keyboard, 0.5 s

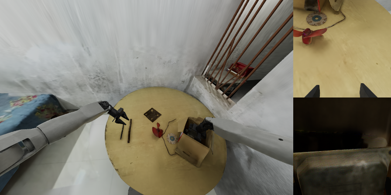R 425 735 331, -11 99 7, -82 -13 55, 90. L -159 582 357, 79 53 -32, -38 -1 -93, 43. Base. Camera 817, 0 67 74, 100 0 0

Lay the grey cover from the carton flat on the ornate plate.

R> r120 w1 x41
